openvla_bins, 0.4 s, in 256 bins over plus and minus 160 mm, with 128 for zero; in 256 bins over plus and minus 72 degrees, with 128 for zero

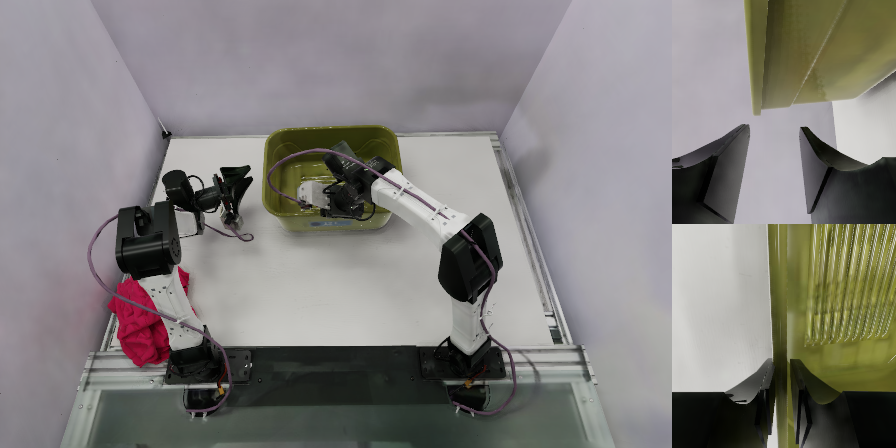R 24 -30 953, -35 27 90, -3 -96 27, 10. L -245 -132 1015, 92 -32 22, -1 54 84, 43. Camera 949, -1 -51 -86

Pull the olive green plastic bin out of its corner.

129 128 127 128 127 128 122 128 128 128 128 128 128 113
